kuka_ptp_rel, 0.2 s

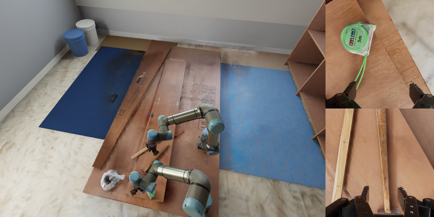R joints 109 -80 99 -111 -90 -39, 479 7 191, 3 2 -100, -86 51 -2, 52. L joints 76 -79 113 -124 -91 16, 521 306 94, 0 0 -100, 50 87 0, 88. Camera 239 687 1669, 13 -62 -77, -98 -21 0

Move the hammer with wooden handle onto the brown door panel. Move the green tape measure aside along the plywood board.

R: PTP_REL {A1 0.75, A2 1.57, A3 -0.82, A4 -0.18, A5 -0.04, A6 -0.03}
R: GRIP(51.6)
L: PTP_REL {A1 -0.32, A2 -1.00, A3 0.97, A4 0.25, A5 -0.06, A6 1.91}
L: GRIP(87.4)
